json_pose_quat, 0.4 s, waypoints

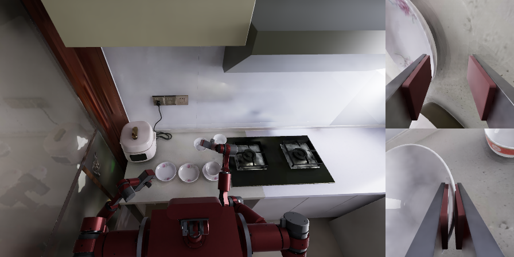R 646 -143 119, 63 14 -77, -22 -92 -34, 4. L 430 262 45, 45 -39 -80, -42 70 -58, 34. Camera -119 19 1201, 66 -4 -75, -5 -100 1
{"right": {"position": [0.646, -0.143, 0.119], "rotation": [0.129, -0.926, 0.160, -0.316], "gripper": 0.004}, "left": {"position": [0.430, 0.262, 0.045], "rotation": [0.166, -0.282, 0.907, -0.266], "gripper": 0.034}}

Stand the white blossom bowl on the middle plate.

{"right": {"position": [0.548, -0.088, 0.109], "rotation": [0.146, -0.935, 0.104, -0.305], "gripper": 0.000}, "left": {"position": [0.430, 0.262, 0.080], "rotation": [0.078, -0.497, 0.813, -0.294]}}
